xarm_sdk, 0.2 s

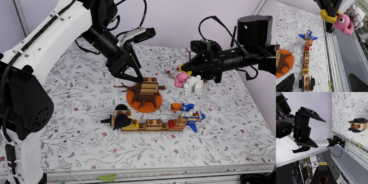R 241 -18 349, -3 94 -34, -9 -35 -93, 12. L 257 109 316, -31 -78 -55, -92 9 39, 94. Camera -122 206 699, 62 -18 -77, -10 -98 15
right.set_servo_cartesian([240.7, -17.8, 349.3, -110.3, 5.6, -0.2])
right.set_gripper_position(107)
left.set_servo_cartesian([257.3, 108.7, 316.1, 145.1, -47.7, -68.2])
left.set_gripper_position(837)

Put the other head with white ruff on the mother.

right.set_servo_cartesian([252.1, -10.8, 342.7, -105.3, -9.9, -1.0])
right.set_gripper_position(0)
left.set_servo_cartesian([255.9, 108.4, 316.2, 144.8, -47.7, -68.1])
left.set_gripper_position(840)
